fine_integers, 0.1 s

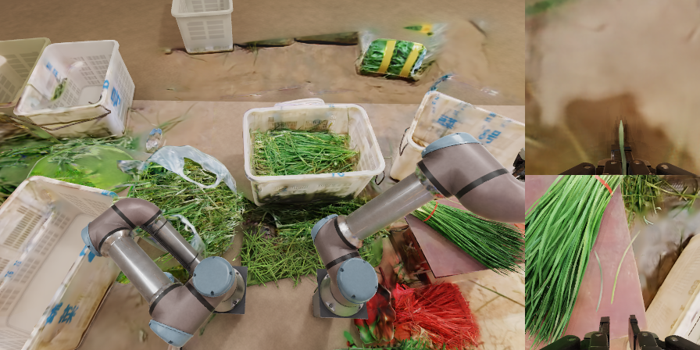R 400 -879 550, 0 0 -100, 100 0 0, 20. L 28 459 21, 0 0 -100, -56 83 0, 5. Camera -174 49 1438, 54 3 -84, 3 -100 -1
39977,-87940,54969,-22181,-22241,71,1999,2764,45924,2079,-9284,29991,52,470

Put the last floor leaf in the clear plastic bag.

39975,-87938,54969,-22197,-22208,58,1957,2374,46272,3999,-9284,30025,2,368
